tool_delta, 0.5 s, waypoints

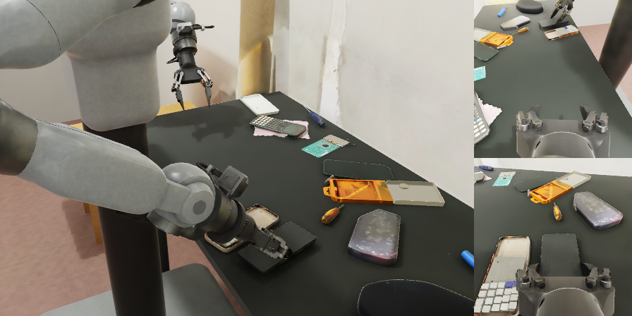R 78 611 736, 52 71 48, 67 1 -74, 77. L -118 535 1262, 22 70 -68, -95 0 -30, 76. Camera 637, 0 49 87, 100 0 0

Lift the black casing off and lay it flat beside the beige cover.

R499500501500500500493 L500500500500500500501
